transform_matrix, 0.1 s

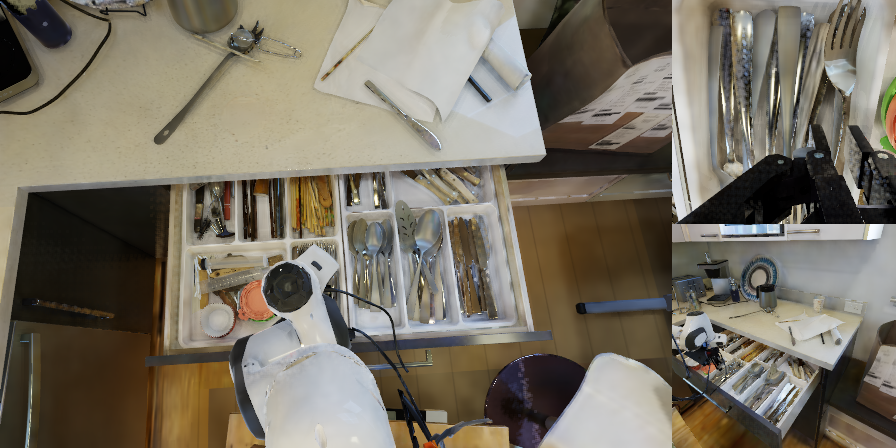R 391 168 -96, 9 3 -100, -14 99 2, 18. Camera 275 83 858, 28 2 -96, 7 -100 0
matrix: -0.986 -0.140 0.087 0.391 -0.138 0.990 0.034 0.168 -0.091 0.022 -0.996 -0.096; gripper: 0.018

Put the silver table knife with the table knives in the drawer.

matrix: -0.986 -0.142 0.084 0.392 -0.140 0.990 0.033 0.163 -0.088 0.021 -0.996 -0.046
